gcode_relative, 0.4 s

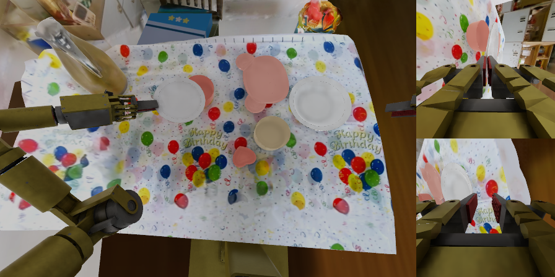R 527 -380 96, 21 47 -86, -23 -83 -51, 27. L 501 309 142, 35 -81 -48, 19 -44 88, 3. Camera 292 105 621, 24 8 -97, 6 -100 -7

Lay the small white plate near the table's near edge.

T1 G91 G1 X-29.2 Y39.6 Z-16.5 A22.2 B-4.7 C-12.5 S24.7
T2 G91 G1 X-11.3 Y-111.6 Z0.5 A-1.1 B-0.4 C-6.0 S0.0
